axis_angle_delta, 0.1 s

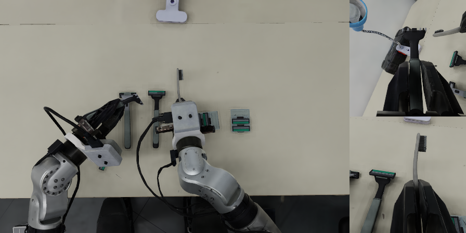R 338 -43 59, 87 13 -48, 15 -99 1, 5. L 314 78 147, 73 -66 -16, -51 -37 -78, 13. Camera 159 -31 852, 19 0 -98, -2 -100 0

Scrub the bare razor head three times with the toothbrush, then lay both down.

right position: 0.0 0.6 -3.5; rotation: -0.11 0.94 -0.31 7.1; gripper: 0.0
left position: 0.3 1.4 -2.1; rotation: -0.51 0.45 0.74 19.7; gripper: 0.0
